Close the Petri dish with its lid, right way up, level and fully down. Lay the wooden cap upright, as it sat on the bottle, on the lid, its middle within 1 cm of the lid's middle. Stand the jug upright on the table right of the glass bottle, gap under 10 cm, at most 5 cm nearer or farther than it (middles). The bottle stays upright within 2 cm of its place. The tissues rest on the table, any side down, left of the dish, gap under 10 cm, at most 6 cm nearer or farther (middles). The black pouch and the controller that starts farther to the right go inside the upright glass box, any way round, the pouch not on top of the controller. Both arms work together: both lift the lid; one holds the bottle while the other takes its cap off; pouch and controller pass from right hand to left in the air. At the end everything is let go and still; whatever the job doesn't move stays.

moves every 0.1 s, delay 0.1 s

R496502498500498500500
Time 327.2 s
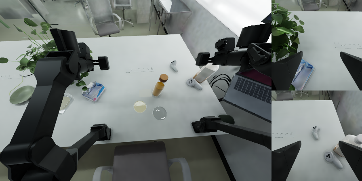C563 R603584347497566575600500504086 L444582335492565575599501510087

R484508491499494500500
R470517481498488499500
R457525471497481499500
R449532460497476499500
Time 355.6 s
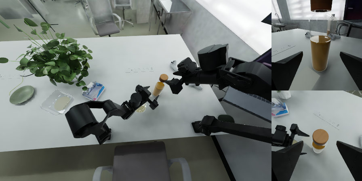C563 R548591318451571551572499570071 L535624313576516563564500423087

R497507505499500500506 L512498510
R497506505 L511499509
R497505504 L510499508
R497505504 L508498506
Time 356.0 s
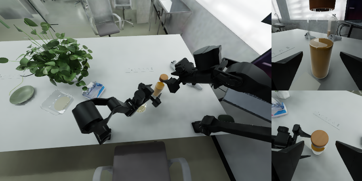C563 R547593320452571551572500569072 L539624317576516563564500423087

R498504503500501500500 L507499506
R498505503 L507499505
R497505502 L506500505
R497505503 L505500505
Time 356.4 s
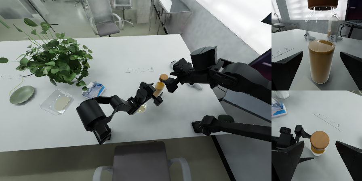C563 R546595322452571551572500569072 L542624319576516563564501423087

R497504502 L505501505
R498504502 L505501504
R498504502 L505500503
R498504502 L504500503
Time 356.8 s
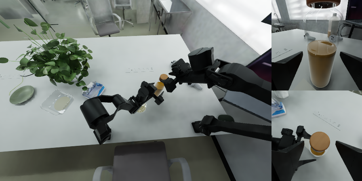C563 R545596323452571551573500569072 L544624320576517563564501423087

R498503502 L504501503
R498503501 L504500504
R498502502 L504500504
R499502502 L503500504
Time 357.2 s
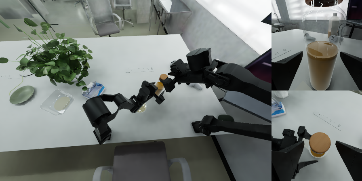C563 R545597323452571551573500569072 L545625322576517563564501423087

R498503501 L504499503
R498503501 L504500503
R498503502 L504501503
R499503502 L503500503
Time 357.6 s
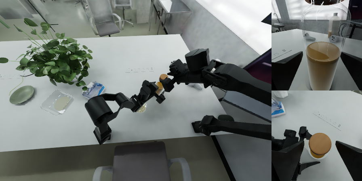C563 R544598324452571551573500569072 L547625323576517563564501423087

R499503501 L503500502
R499501501500500500460 L502500501500500499460
R499500500501500500460 L501500501501500499460
R500500500500500500460 L500500501500500500460
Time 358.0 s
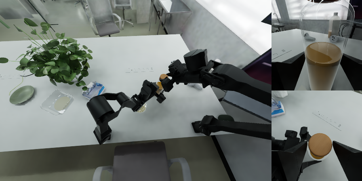C563 R544599325452571551573500569052 L548625324576516563564500423066

R500501500500500500460 L501499500500500500460
R500499500500500501460 L500499500500500500460
R500500500500500500460 L500500499500500500460
hold
